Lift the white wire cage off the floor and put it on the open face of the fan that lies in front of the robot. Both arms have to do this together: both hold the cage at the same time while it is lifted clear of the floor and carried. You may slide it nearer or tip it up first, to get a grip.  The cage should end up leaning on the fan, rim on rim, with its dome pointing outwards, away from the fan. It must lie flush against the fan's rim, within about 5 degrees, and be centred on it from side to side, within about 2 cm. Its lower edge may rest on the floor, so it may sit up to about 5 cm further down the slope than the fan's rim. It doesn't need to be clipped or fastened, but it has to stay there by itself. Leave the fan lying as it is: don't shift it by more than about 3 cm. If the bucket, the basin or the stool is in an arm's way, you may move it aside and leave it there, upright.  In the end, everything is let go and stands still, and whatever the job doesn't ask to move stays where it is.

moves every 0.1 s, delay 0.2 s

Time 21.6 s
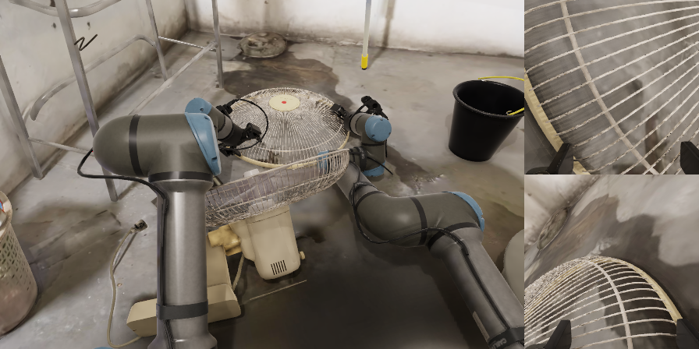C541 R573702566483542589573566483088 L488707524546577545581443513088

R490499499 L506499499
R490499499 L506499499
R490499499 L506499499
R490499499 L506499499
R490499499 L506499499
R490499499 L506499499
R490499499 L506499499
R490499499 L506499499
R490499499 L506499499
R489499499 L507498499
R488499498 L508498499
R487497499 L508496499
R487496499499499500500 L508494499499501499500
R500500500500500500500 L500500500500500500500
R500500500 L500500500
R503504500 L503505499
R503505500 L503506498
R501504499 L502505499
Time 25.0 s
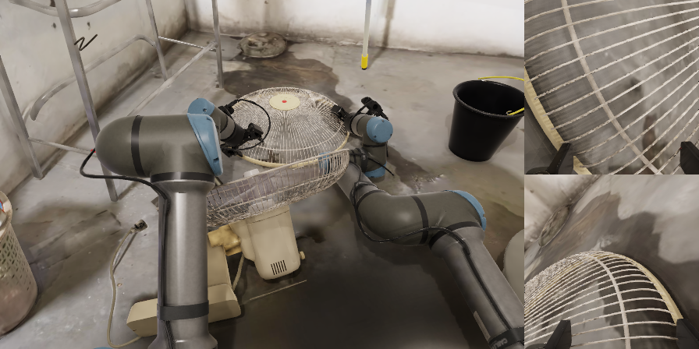C541 R573703565481542589574566484088 L489707524546577545581443515088

R490498499 L507499498
R490498499 L507499498
R490498499 L507499498
R490498499 L507499498
R490498499 L507499498
R490498499 L507499498
R490498499 L507499498
R490498499 L507499498
R490498499 L507499498
R490497499499497500500 L507497498
R490496499499496500500 L507495499
R488494497498494500500 L506493497499501499500
R487492496499494500500 L505491496498501499500
R485491493499494500500 L503490494
R484491491499494501500 L501490493
R483493489500494501500 L500492491
R483494488500494501500 L500493490
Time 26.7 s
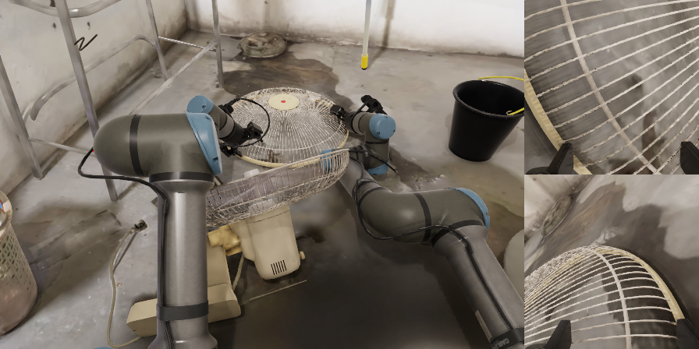C541 R571702564476545586575565487088 L489706522546578543581444517088

R484495489501495500500 L501495490
R484494489500495501500 L501494492
R486495492501496501500 L502497494
R487497493501497501500 L503498495
R495498497503498501500 L502501497503501499500
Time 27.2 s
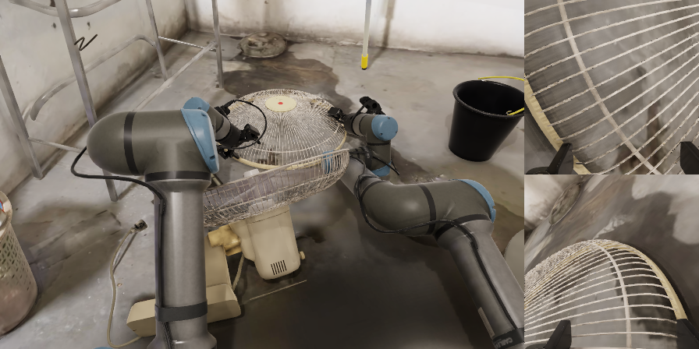C541 R568702559471545584576565491088 L486706518546578543581444517088

R501499498503498501500 L499503499503501499500
R506498501503498501500 L495501497503501500500
R512500502 L492502494
R510499496500491500500 L480502504503505500500
R503501487500482500500 L471499517506509499500
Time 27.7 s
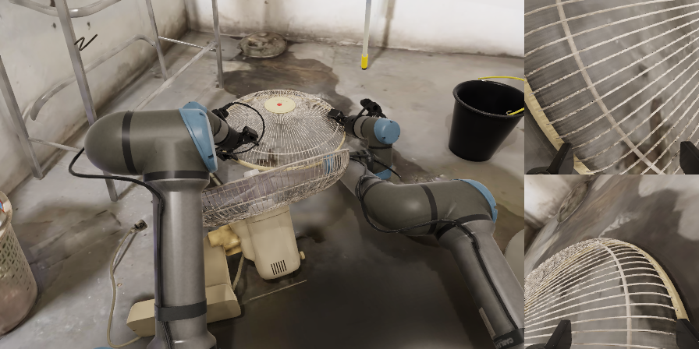C541 R568702558468542585575566495088 L485707517547576545581443514088

R498502484500480500500 L472501522506510498500
R497503488500485500500 L481504517504507499500
R498501495500493500500 L493503509502503499500
R500500498500497500500 L497502504
hold
